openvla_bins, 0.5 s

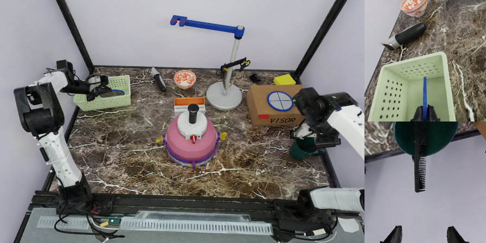R 514 48 762, 67 31 67, 10 -94 33, 50. L -336 -143 1002, 74 0 67, 17 97 -19, 4. Camera 863, 0 -56 -83

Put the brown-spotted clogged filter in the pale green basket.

128 128 128 128 128 128 139 126 128 128 128 128 128 7
